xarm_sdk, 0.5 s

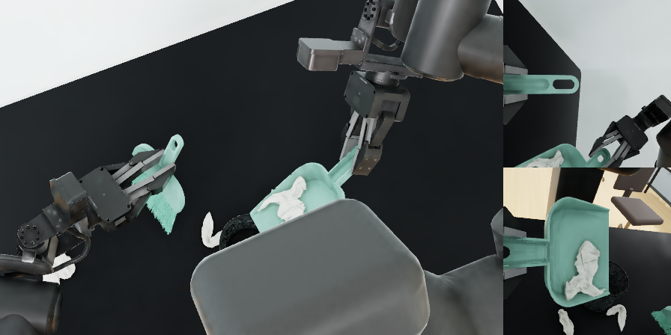R 244 -195 202, -59 48 -65, 74 2 -67, 30. L 356 66 158, 25 -95 -18, -97 -25 -1, 19. Camera 45 48 1128, 25 -10 -96, -38 -93 0
right.set_servo_cartesian([244.1, -195.0, 202.4, -133.9, -21.5, 70.6])
right.set_gripper_position(242)
left.set_servo_cartesian([355.6, 66.0, 157.5, -177.1, -79.9, -78.1])
left.set_gripper_position(152)

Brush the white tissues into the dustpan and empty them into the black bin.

right.set_servo_cartesian([241.0, -177.7, 232.4, -139.9, -12.9, 72.9])
right.set_gripper_position(0)
left.set_gripper_position(0)
